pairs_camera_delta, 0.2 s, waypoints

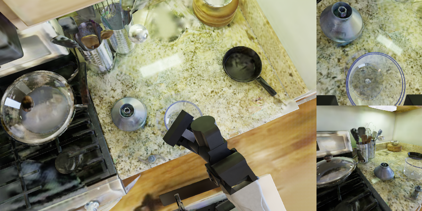R 106 85 735, -37 -30 88, 56 -83 -5, 26. Camera 903, 0 -23 -97

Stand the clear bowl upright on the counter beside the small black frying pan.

position x=-4 y=+24 z=+0 rotation rx=-2.4 ry=+0.1 rz=+1.0 grip=+1
